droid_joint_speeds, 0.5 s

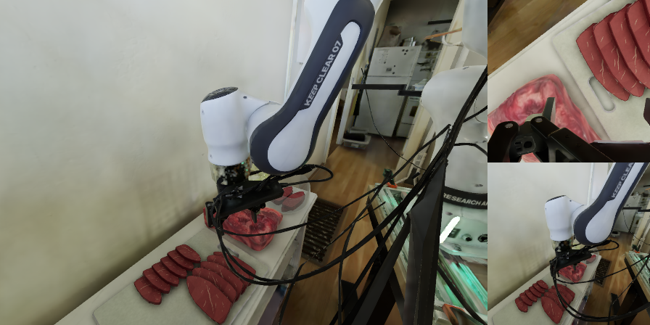R joints 34 26 -10 -129 -3 148 74, 477 187 153, -6 -13 -99, 73 67 -13, 88. Camera 322 562 523, 33 -85 -41, -93 -36 1

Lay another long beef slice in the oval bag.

[0.09, 0.61, 0.18, 0.76, -0.12, -0.28, -0.33, 0.00]
